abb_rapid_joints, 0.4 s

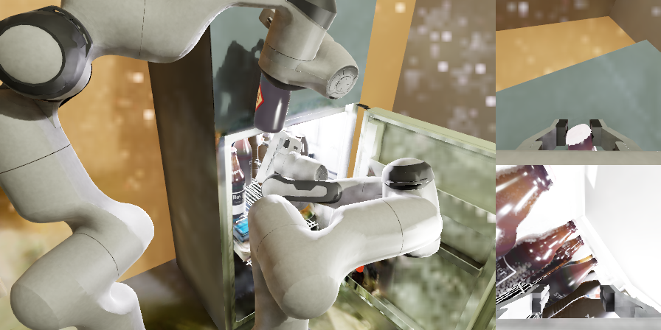R joints 99 -87 -115 -124 -68 200 -42, 633 -196 219, 82 56 -9, 37 -42 83, 59. L joints -118 -20 46 -118 120 88 -30, 409 -231 672, 95 19 26, 30 -83 -47, 26. Camera -434 -70 745, 88 -6 -47, -7 -100 0
T_ROB_R: MoveAbsJ [99.0,-86.8,-114.6,-124.1,-67.9,199.9,-42.2], vmax, fine, tool0;
T_ROB_R: g_MoveTo 59.0;
T_ROB_L: MoveAbsJ [-117.8,-19.8,46.2,-118.4,120.2,88.3,-30.1], vmax, fine, tool0;
T_ROB_L: g_MoveTo 25.6;

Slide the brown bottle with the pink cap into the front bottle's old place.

T_ROB_R: MoveAbsJ [109.5,-86.6,-111.7,-113.8,-61.9,196.1,-40.3], vmax, fine, tool0;
T_ROB_R: g_MoveTo 59.3;
T_ROB_L: g_MoveTo 0.0;
